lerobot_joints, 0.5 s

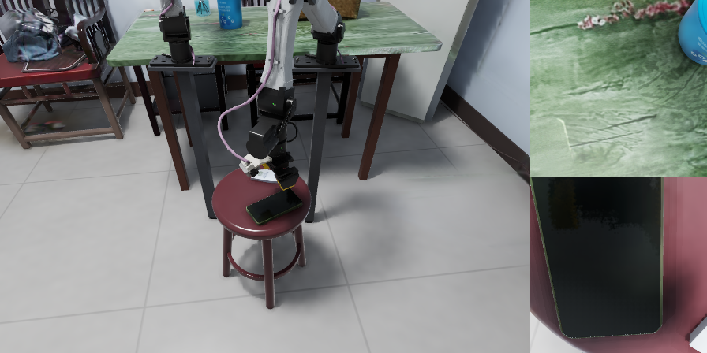R joints 156 145 68 -15 1 33, -316 -85 -181, 2 1 -100, 84 55 2, 93. L joints 12 77 97 -82 7 11, 280 268 314, 47 -2 -88, -2 -100 1, 94. Camera -982 -116 427, 73 7 -68, 7 -100 -2
{"right_j1.pos": 156.1, "right_j2.pos": 144.6, "right_j3.pos": 68.3, "right_j4.pos": -14.5, "right_j5.pos": 1.2, "right_j6.pos": 32.7, "right_grip.pos": 99, "left_j1.pos": 11.9, "left_j2.pos": 77.2, "left_j3.pos": 97.0, "left_j4.pos": -82.3, "left_j5.pos": 6.6, "left_j6.pos": 11.0, "left_grip.pos": 100}

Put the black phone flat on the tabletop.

{"right_j1.pos": 156.5, "right_j2.pos": 144.9, "right_j3.pos": 69.6, "right_j4.pos": -15.1, "right_j5.pos": -0.4, "right_j6.pos": 32.1, "right_grip.pos": 100, "left_j1.pos": 11.9, "left_j2.pos": 77.2, "left_j3.pos": 97.0, "left_j4.pos": -82.3, "left_j5.pos": 6.6, "left_j6.pos": 11.0, "left_grip.pos": 100}
